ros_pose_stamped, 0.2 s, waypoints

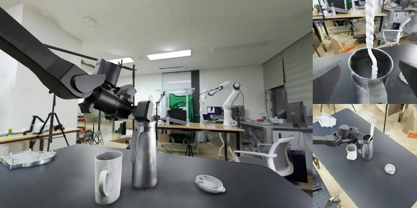R 488 -42 245, 94 -13 -31, -14 -99 1, 86. Camera 108 -278 263, 91 41 8, 41 -91 1
pose: {position: {x: 0.4876, y: -0.0420, z: 0.2452}, orientation: {x: 0.806, y: -0.055, z: 0.587, w: 0.043}}
gripper: {position: 0.0860}

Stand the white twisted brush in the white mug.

pose: {position: {x: 0.5315, y: -0.0486, z: 0.2881}, orientation: {x: 0.759, y: -0.036, z: 0.645, w: 0.087}}
